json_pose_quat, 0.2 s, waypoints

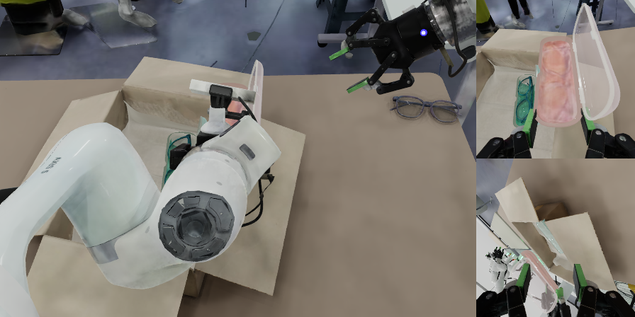R 571 -276 221, 3 77 -63, -62 -48 -62, 58. L 423 -73 197, 79 -6 -62, -7 -100 0, 58. Camera -99 -88 826, 62 -1 -78, -1 -100 0
{"right": {"position": [0.571, -0.276, 0.221], "rotation": [0.409, -0.852, 0.302, 0.125], "gripper": 0.058}, "left": {"position": [0.423, -0.073, 0.197], "rotation": [0.015, 0.898, -0.033, 0.438], "gripper": 0.058}}

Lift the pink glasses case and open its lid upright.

{"right": {"position": [0.582, -0.301, 0.213], "rotation": [0.367, -0.853, 0.347, 0.132]}, "left": {"position": [0.425, -0.072, 0.196], "rotation": [0.013, 0.898, -0.034, 0.439], "gripper": 0.019}}
